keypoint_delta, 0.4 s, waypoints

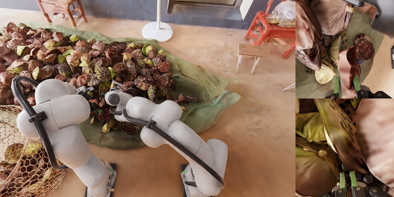R -314 1039 692, -32 76 57, 86 49 -16, 11. L -350 988 526, 66 74 -16, 71 -68 -18, 23. Camera 1153, -1 84 54, 100 1 0

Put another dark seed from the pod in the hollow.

R500500502507504499493496501 L500500500483516504517484496
